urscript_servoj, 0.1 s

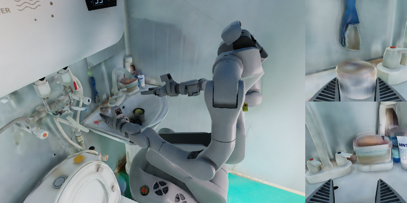R joints -111 -2 -29 -152 5 -36 -41, 441 -153 227, 91 -18 -38, -25 -96 -15, 74. L joints 81 15 7 -110 -10 19 -19, 613 75 157, 85 -48 -23, -49 -87 1, 62. Camera 28 752 824, 31 -76 -56, -93 -38 0
servoj([-1.9340, -0.0363, -0.5032, -2.6518, 0.0789, -0.6322, -0.7182]) # right
rq_move(98) # right
servoj([1.4208, 0.2632, 0.1280, -1.9236, -0.1684, 0.3329, -0.3238]) # left
rq_move(123) # left

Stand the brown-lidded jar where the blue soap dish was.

servoj([-1.9352, -0.0355, -0.5025, -2.6519, 0.0761, -0.6322, -0.7158]) # right
rq_move(93) # right
servoj([1.4179, 0.2624, 0.1341, -1.9054, -0.1632, 0.3162, -0.3262]) # left
rq_move(157) # left
